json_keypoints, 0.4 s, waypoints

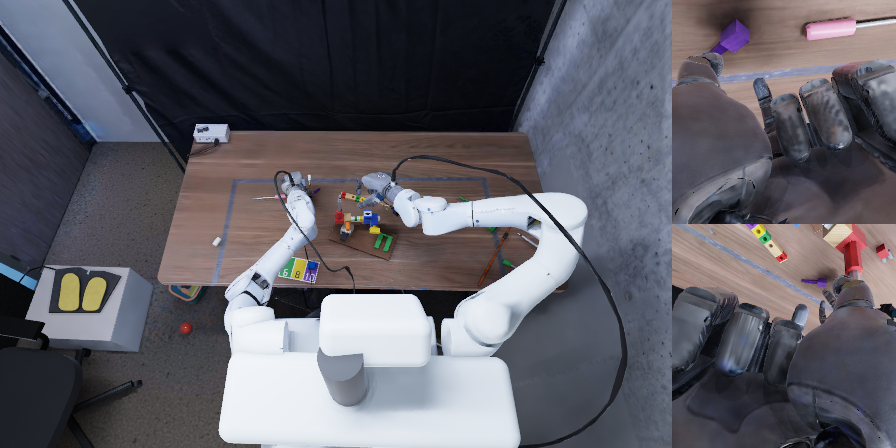R 521 -17 249, 6 30 -95, -100 2 -6, 35, tips -53 -143 239, -50 -186 239, -25 -147 137, -3 -149 133, 15 -155 126. L 683 186 65, 14 -9 -99, 74 68 4, 35, tips -74 144 228, -73 188 228, -35 153 129, -16 156 127, 5 164 120. Camera -160 41 1321, 48 2 -88, -1 -100 -2
{"right": {"points": [514.1, -52.9, 363.5, 548.4, -17.4, 250.7, 493.5, -16.5, 247.7], "thumb": [-53.4, -142.5, 239.5], "index": [-49.5, -185.8, 239.5], "middle": [-24.6, -146.6, 136.6], "ring": [-3.2, -148.6, 133.4], "little": [15.0, -154.6, 125.9]}, "left": {"points": [666.5, 197.3, 183.4, 703.3, 205.0, 66.1, 662.5, 167.7, 64.0], "thumb": [-73.8, 144.0, 227.6], "index": [-73.1, 188.5, 228.0], "middle": [-34.5, 152.9, 128.6], "ring": [-15.7, 155.8, 126.7], "little": [5.2, 163.9, 119.7]}}

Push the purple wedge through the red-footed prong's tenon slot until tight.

{"right": {"points": [513.7, -47.8, 293.9, 548.3, -13.1, 180.7, 490.9, -12.8, 177.8], "thumb": [-53.2, -143.0, 239.4], "index": [-49.3, -185.1, 239.3]}, "left": {"points": [666.1, 198.5, 181.5, 703.4, 207.0, 64.1, 660.5, 167.7, 62.0], "thumb": [-73.8, 144.1, 227.6], "index": [-73.0, 188.3, 228.0], "ring": [-15.7, 155.6, 126.9]}}
